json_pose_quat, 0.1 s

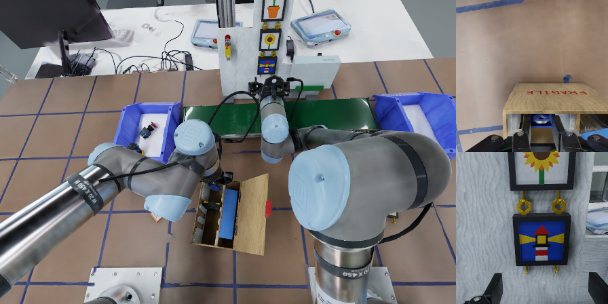R 779 -148 180, 95 -4 -32, -4 -100 0, 87. L 378 59 148, -1 -1 -100, -14 -99 1, 26. Camera 183 -26 814, 41 5 -91, -1 -100 -6
{"right": {"position": [0.779, -0.148, 0.180], "rotation": [0.012, 0.814, -0.017, 0.581], "gripper": 0.087}, "left": {"position": [0.378, 0.059, 0.148], "rotation": [0.004, 0.998, -0.068, -0.005], "gripper": 0.026}}

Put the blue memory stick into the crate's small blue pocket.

{"right": {"rotation": [0.011, 0.814, -0.017, 0.581], "gripper": 0.088}, "left": {"position": [0.378, 0.059, 0.154], "gripper": 0.033}}
